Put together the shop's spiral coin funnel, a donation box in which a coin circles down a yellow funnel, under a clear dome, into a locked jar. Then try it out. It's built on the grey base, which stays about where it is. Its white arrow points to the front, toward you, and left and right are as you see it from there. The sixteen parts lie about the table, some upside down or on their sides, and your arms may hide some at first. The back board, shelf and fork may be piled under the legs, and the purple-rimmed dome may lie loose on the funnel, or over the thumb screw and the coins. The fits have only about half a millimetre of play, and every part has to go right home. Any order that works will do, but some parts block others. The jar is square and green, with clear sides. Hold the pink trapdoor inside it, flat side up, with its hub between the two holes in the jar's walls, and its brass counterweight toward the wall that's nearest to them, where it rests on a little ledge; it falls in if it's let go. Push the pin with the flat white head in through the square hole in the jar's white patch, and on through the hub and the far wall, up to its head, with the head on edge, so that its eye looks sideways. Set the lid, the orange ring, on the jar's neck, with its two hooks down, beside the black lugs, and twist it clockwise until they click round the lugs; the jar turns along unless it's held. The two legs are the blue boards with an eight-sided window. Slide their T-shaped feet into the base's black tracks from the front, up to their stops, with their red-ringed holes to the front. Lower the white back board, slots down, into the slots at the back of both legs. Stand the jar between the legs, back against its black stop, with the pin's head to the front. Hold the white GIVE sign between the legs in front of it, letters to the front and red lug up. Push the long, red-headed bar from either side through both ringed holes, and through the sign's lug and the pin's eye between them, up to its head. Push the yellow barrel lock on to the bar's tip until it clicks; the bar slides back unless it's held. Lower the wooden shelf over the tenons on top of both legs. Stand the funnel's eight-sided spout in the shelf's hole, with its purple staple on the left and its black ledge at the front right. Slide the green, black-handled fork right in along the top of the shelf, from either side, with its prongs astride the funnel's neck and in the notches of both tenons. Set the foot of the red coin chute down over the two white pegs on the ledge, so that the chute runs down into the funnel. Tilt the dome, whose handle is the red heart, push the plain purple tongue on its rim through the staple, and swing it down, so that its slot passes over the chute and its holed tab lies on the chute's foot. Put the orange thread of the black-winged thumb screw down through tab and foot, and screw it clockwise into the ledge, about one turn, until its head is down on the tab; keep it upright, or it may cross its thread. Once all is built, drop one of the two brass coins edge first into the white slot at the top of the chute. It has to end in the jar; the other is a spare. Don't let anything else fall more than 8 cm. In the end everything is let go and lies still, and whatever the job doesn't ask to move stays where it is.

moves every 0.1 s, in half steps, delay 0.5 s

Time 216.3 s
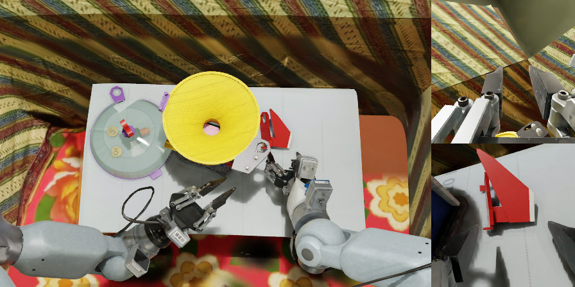C575 R537821333485560578597525500072e618719251 L505758301575450543565547441026e389729270

R497508510500498500500
R495510511
R499508512
R499508512
R497508512
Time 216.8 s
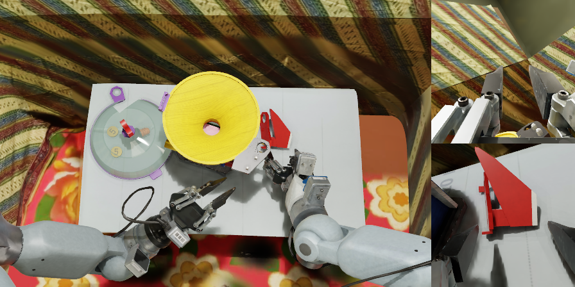C575 R537823335485560578597525500072e617721251 L505758301575450543565547441026e389729270

R497506510
R497506512
R497508514
R497506512
R499504506e496508496
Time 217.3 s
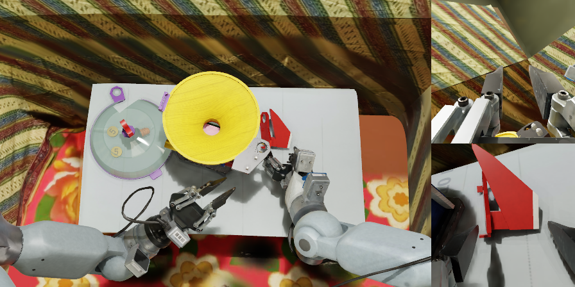C575 R536825337484560578597525501072e616722252 L505758301575450543565547441026e389729270

R498502504e497508494
hold
hold
hold
hold
